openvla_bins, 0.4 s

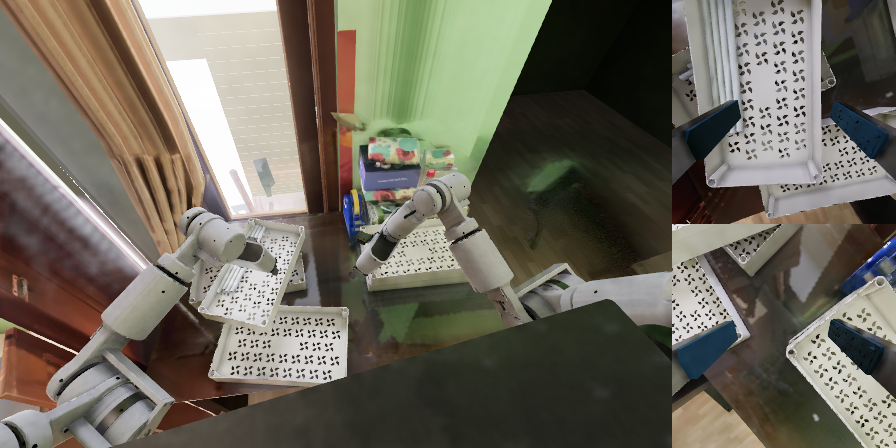R 73 102 802, -30 46 84, 53 -65 54, 94. L -216 121 807, 11 39 91, 96 19 -20, 94. Base. Head -16 52. Camera 853, -3 -65 -76

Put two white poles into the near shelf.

128 128 128 128 128 128 255 128 128 128 128 128 128 255 144 129 130 128 128
